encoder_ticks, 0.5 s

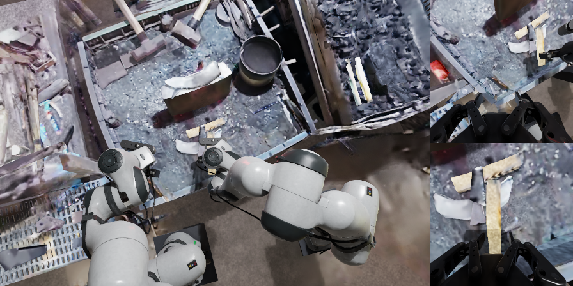R joints 59 37 -8 -134 9 173 56, 345 62 50, 9 -2 -100, -23 -97 -1, 65. L joints 11 -19 -3 -164 0 145 33, 344 351 262, -1 1 -100, -42 -91 0, 84. Camera 198 92 1304, 18 -5 -98, -25 -97 0
2718,2471,1953,527,2155,4017,2681,65,2169,1834,2018,180,2049,3695,2423,84

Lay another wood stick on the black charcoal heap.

2695,2526,1971,568,2157,4044,2673,65,2169,1834,2018,180,2049,3695,2423,83
